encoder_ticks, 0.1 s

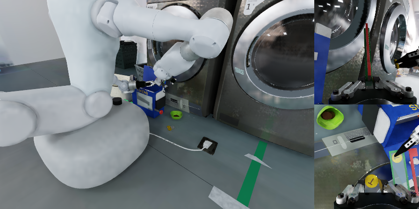R joints -11 11 -66 128 -86 -20 -26, 429 -176 356, 78 36 -51, -13 89 44, 27. L joints 39 -56 39 -77 -57 -36 22, 457 -66 310, 54 -83 13, -83 -49 26, 13. Camera -395 -740 728, 67 56 -49, 64 -77 0
1920,2174,1297,3507,1065,1819,1750,27,2495,1415,2492,1177,1402,1637,2294,13

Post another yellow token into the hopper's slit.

1956,2187,1336,3518,1049,1833,1766,22,2495,1415,2492,1177,1402,1637,2294,0
